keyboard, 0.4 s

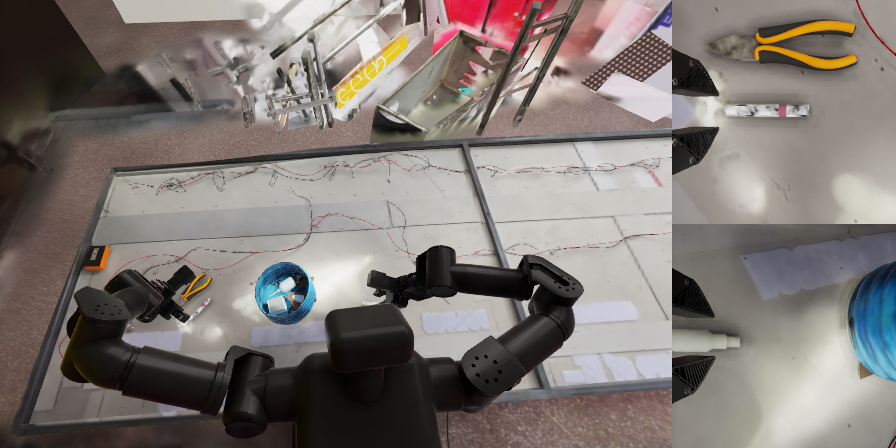R 149 1129 310, -36 93 8, 20 0 98, 35. L -531 1174 272, 0 100 0, 78 0 -63, 28. Camera 1229, 1 88 48, 100 -1 0

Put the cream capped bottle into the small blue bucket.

R> d19 f7 s4 e1
